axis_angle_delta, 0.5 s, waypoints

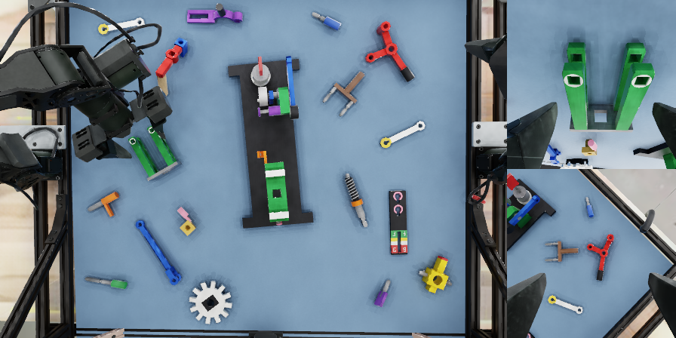R 170 -282 301, 30 33 -89, 74 -68 0, 80. L 40 242 50, -44 -23 -87, 49 -87 -1, 76. Camera 4 2 697, -2 3 -100, 0 -100 -3

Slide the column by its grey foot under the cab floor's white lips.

right position: 0.0 0.0 0.0; rotation: 0.23 0.47 0.85 0.1
left position: -1.0 -0.5 -2.1; rotation: -0.63 -0.72 -0.28 0.3; gripper: 7.5
